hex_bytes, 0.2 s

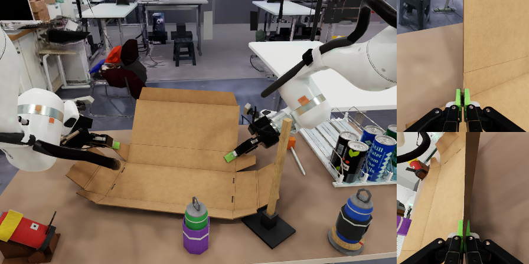R 98 530 719, -86 42 -29, 9 68 73, 4. L -266 496 739, 60 60 53, 79 -36 -49, 4. Camera 564, 0 52 86, 100 0 0

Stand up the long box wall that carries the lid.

7FD8158017F0800800FFF804800805800800800F6C
